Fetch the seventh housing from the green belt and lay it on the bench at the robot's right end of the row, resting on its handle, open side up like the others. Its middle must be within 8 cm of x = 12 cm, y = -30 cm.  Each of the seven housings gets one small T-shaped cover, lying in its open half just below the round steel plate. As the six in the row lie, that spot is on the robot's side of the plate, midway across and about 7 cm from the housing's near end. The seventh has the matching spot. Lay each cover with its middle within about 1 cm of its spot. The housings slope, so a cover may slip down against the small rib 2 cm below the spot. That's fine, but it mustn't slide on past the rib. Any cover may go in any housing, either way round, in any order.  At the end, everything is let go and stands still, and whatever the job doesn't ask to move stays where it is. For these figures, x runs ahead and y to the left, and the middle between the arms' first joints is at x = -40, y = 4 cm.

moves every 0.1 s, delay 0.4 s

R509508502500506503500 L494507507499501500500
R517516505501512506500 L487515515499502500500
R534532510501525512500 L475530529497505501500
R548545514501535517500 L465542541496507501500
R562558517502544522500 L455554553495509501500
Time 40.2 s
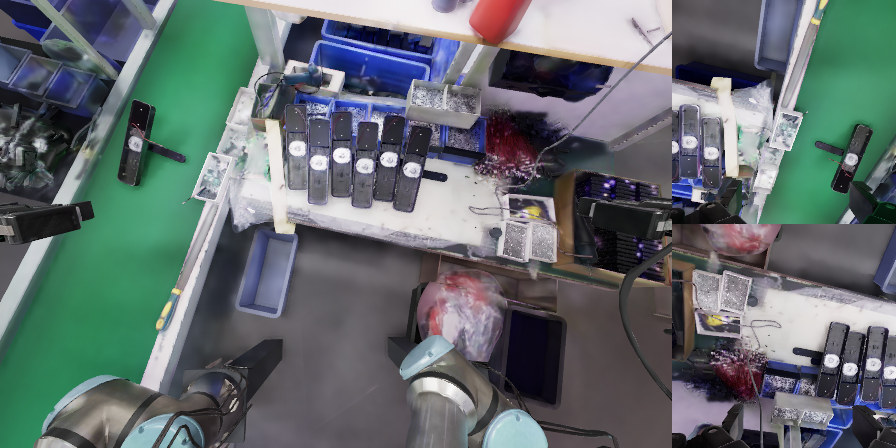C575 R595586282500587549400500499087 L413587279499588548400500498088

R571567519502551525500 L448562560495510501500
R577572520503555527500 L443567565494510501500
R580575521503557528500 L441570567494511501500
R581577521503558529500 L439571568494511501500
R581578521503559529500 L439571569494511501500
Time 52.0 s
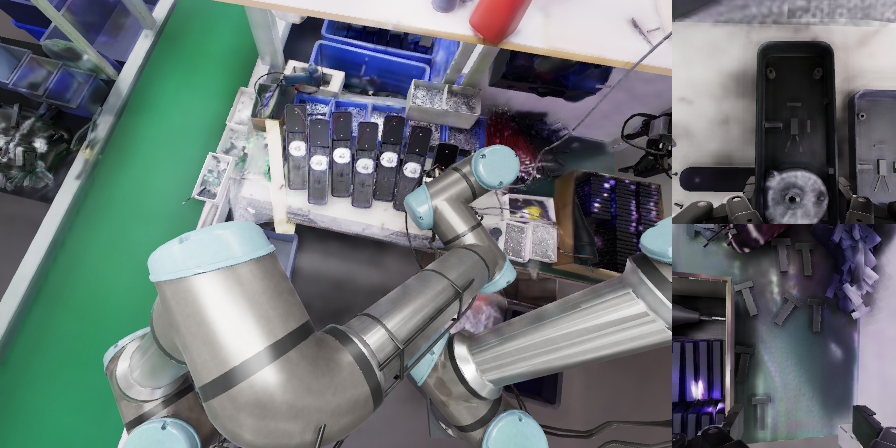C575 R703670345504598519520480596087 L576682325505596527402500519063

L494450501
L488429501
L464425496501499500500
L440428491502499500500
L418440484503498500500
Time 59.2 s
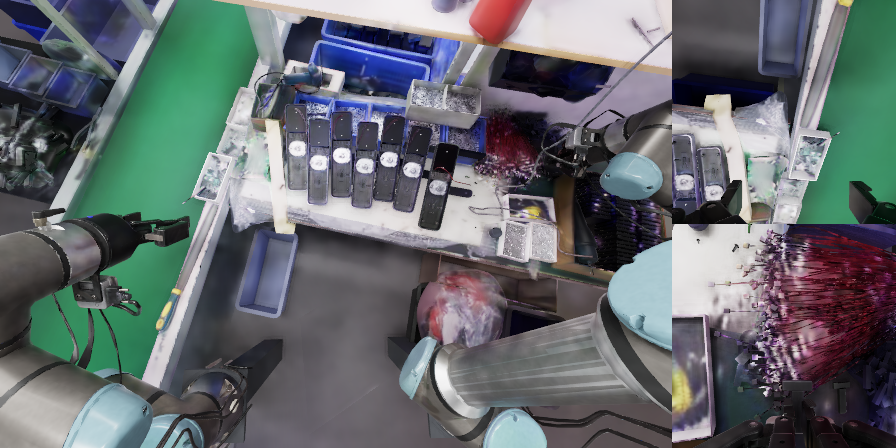C575 R650668332505596529516471594010 L423626286503588548400499508087

R410500422503501499491
R400505443
R393508462501499500491
R388511483
R385513499
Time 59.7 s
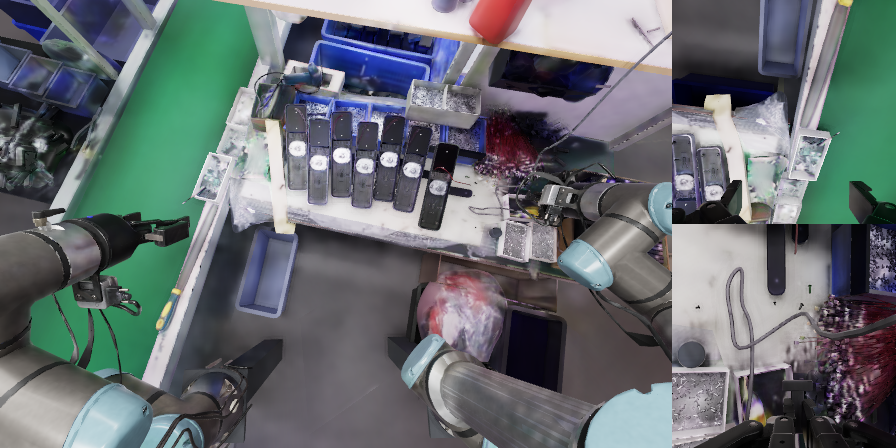C575 R627665306508591540518459589010 L423626286503588548400499508087

R392520512
R399526521
R420529522
R438529522
R460521517
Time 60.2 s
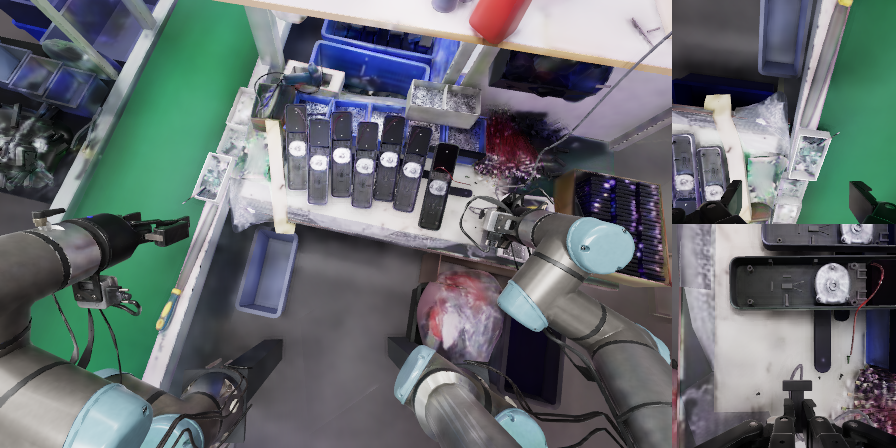C575 R594668301508591541518458589010 L423626286503588548400499508087

R476514511
R488508506
R494504503
R498501501
hold
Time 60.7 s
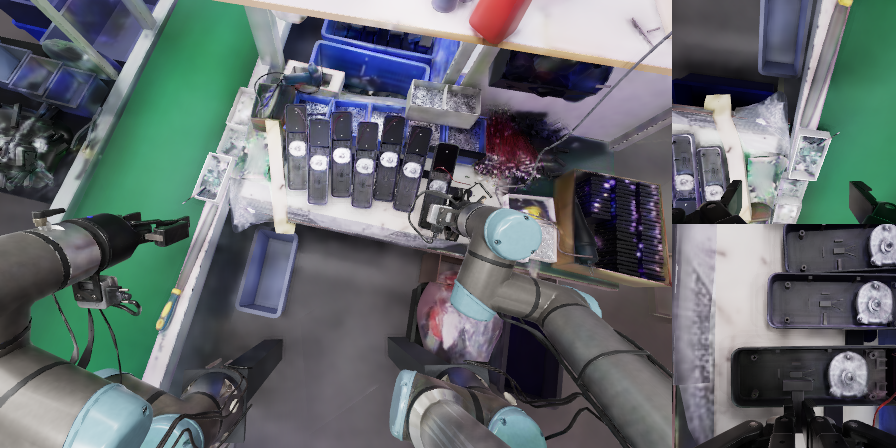C575 R577676307508591541517458589010 L423626286503588548400499508087

R502499500
R503498499
R503498499
R503498499
hold
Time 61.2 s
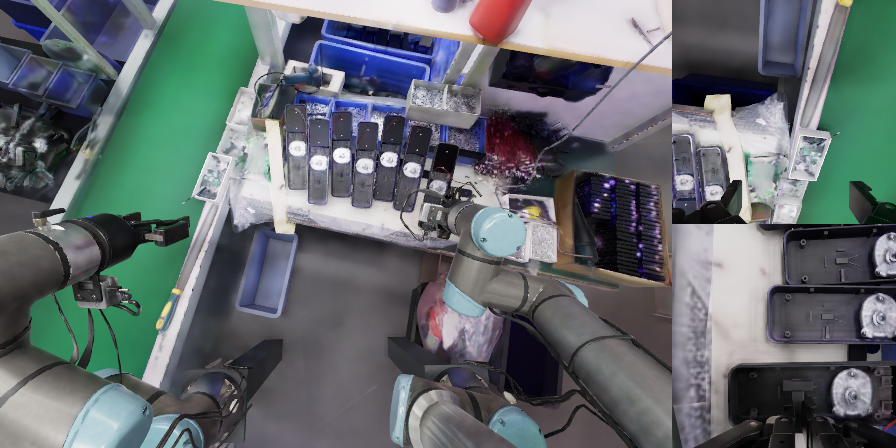C575 R575677308508591541517458589010 L423626286503588548400499508087

hold
hold
hold
R499502500
hold
hold
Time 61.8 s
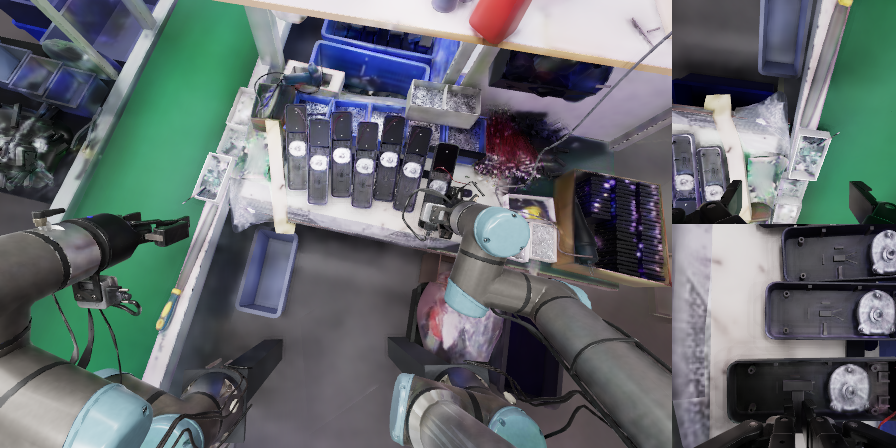C575 R576676307508591541517458589009 L423626286503588548400499508087

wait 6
R499506504500498500491
R498512508500497500491
R499516510
R499518512
R500517510
R500515509
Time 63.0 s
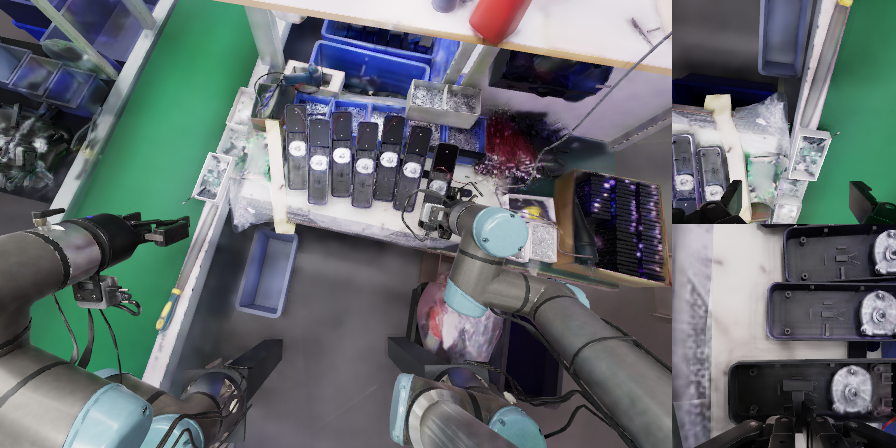C575 R575678308508591541517458589010 L423626286503588548400499508087

R500511506
R500507505
R500504503500500500514
R500502502500500500511
R499490497500500500511
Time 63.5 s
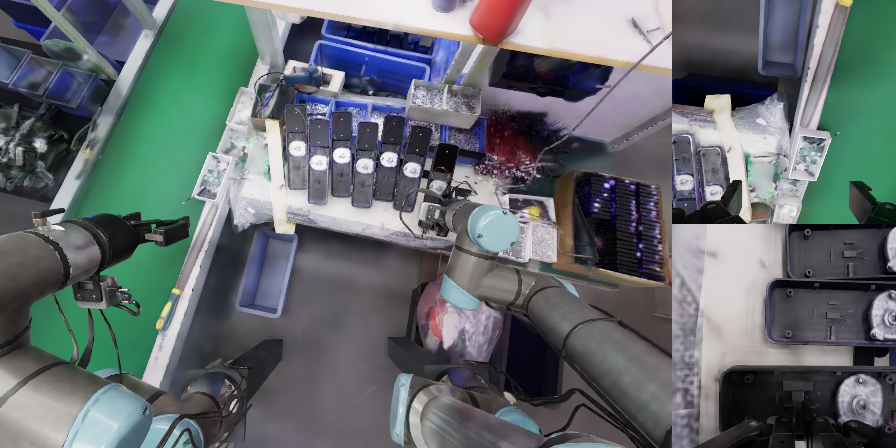C575 R575683310507591541515458590010 L423626286503588548400499508087

R498479492500500500511
R508462481500500500508
R519449472
R545452467
R567459467500501500500
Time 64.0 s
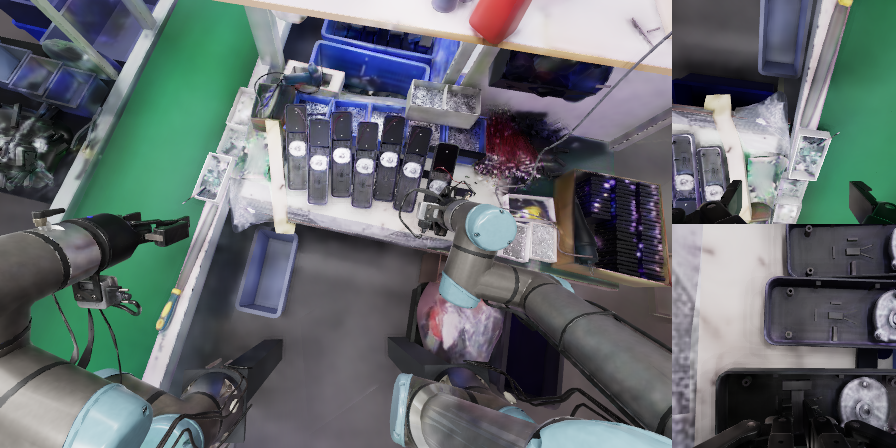C575 R575683311507591541515459590022 L423626286503588548400499508087

R586470469
R598479472
R604485482500502500500
R608488492
R605491513
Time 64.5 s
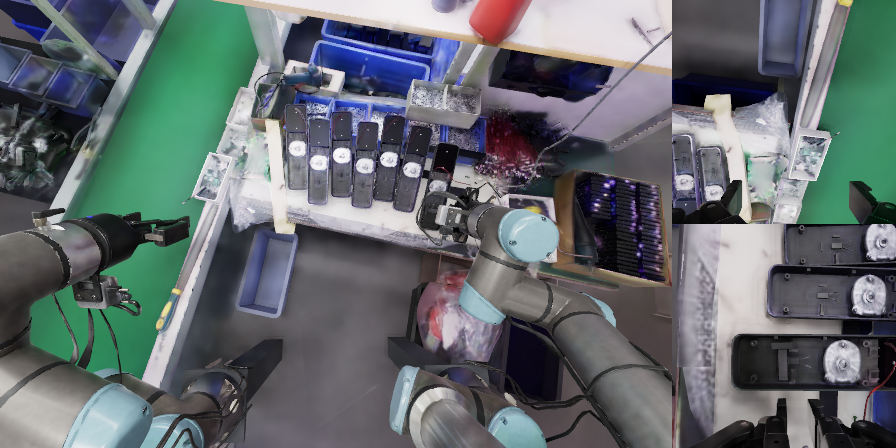C575 R587670303507591541516458590020 L423626286503588548400499508087

R602492532
R595495551500501500505
R589497564500501500505
R585500572497504501505
R583503577495508501505
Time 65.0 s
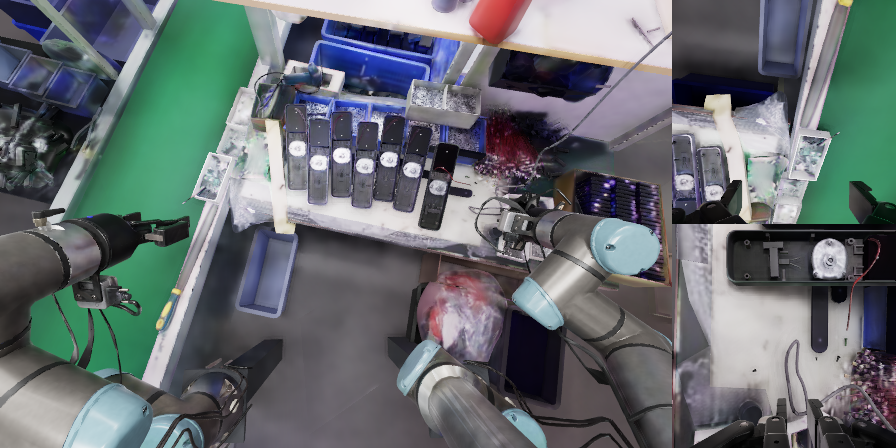C575 R618666301508591541517459589020 L423626286503588548400499508087

R582505578491512502500
R581507578489515502500
R581508578488517503500
R581509578487518503500
R576517569484523504500
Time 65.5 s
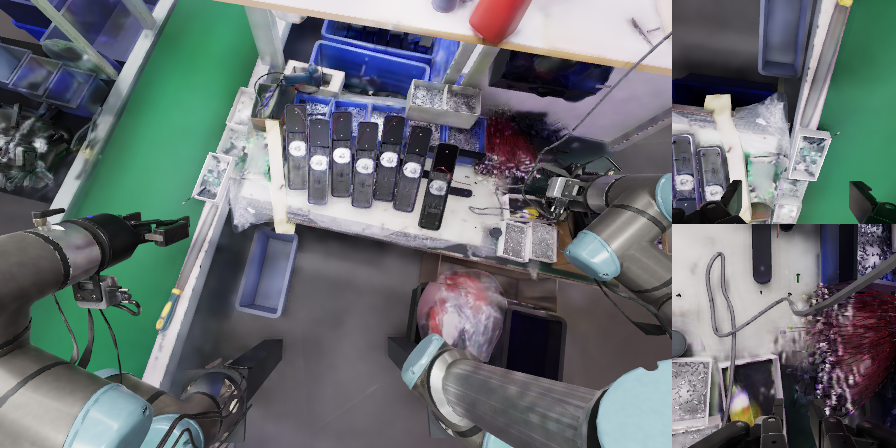C575 R644665321509592538521461590025 L423626286503588548400499508087

R570524560480527505500
R557535542476533506500
R545544526472538506500
R532550515476533505500
R522554508480527504500
